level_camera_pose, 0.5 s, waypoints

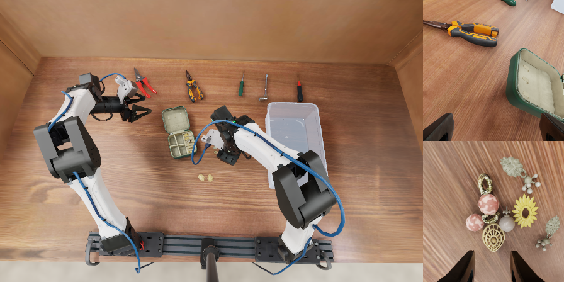R 65 819 272, -3 100 4, 48 -2 88, 29. L -244 762 448, 82 48 30, 44 -20 -88, 68. Camera 857, 0 93 37, 100 0 0
R516705318497600504548498588029 L439691362582548530544480412068

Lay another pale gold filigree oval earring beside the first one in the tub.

R516711318499600500547500588028 L439691362582548530543480412069
